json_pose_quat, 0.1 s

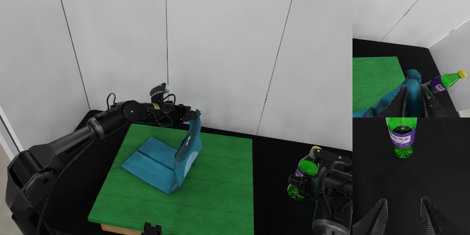R 221 -364 257, 55 -15 -82, -27 -96 0, 35. L 375 -14 327, 56 -71 -42, -36 -66 66, 12. Camera -265 -93 877, 74 15 -66, 19 -98 0
{"right": {"position": [0.221, -0.364, 0.257], "rotation": [0.042, 0.946, -0.128, 0.296], "gripper": 0.035}, "left": {"position": [0.375, -0.014, 0.327], "rotation": [0.407, 0.841, -0.042, 0.353], "gripper": 0.012}}

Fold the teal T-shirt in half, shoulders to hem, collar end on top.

{"right": {"position": [0.221, -0.365, 0.257], "gripper": 0.036}, "left": {"position": [0.385, 0.025, 0.334], "rotation": [0.415, 0.830, -0.039, 0.370], "gripper": 0.000}}
